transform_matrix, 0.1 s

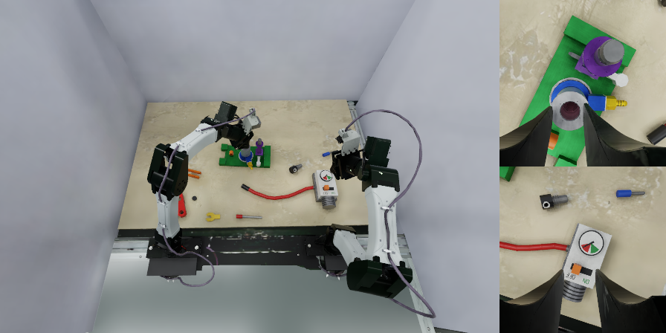R 240 -305 215, 68 24 -70, 35 -94 1, 31. L 422 23 109, 25 -66 -71, -93 -36 0, 32. Camera -163 8 966, 48 0 -88, -1 -100 -1
right matrix: 0.651 0.347 0.675 0.240 0.246 -0.938 0.245 -0.305 0.718 0.006 -0.696 0.215; gripper: 0.031
left matrix: 0.253 -0.935 0.250 0.422 -0.662 -0.356 -0.660 0.023 0.706 0.002 -0.708 0.109; gripper: 0.032

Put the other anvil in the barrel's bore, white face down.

right matrix: 0.649 0.348 0.676 0.240 0.247 -0.938 0.245 -0.305 0.719 0.008 -0.695 0.216
left matrix: 0.214 -0.934 0.284 0.410 -0.655 -0.353 -0.668 0.056 0.724 -0.043 -0.688 0.145
